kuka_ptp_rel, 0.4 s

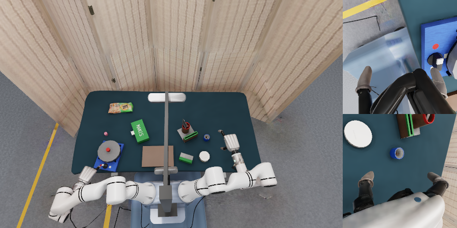R joints 5 -65 2 -90 -95 87 -4, 324 -377 183, 50 28 -82, 82 14 55, 103, tips 13 67 146, 6 162 148, -8 78 94, -25 81 77, -43 76 77. L joints 6 -71 15 -54 108 93 1, 145 479 68, 0 -31 -95, 92 -38 13, 100, tips 29 68 141, 40 161 142, 34 76 79, 51 74 70, 61 80 51. Camera -149 -3 1396, 49 -3 -87, -5 -100 1

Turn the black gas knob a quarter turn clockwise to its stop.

L: PTP_REL {A1 -0.19, A2 0.15, A3 -0.09, A4 -0.47, A5 -0.13, A6 -0.09, A7 0.15}
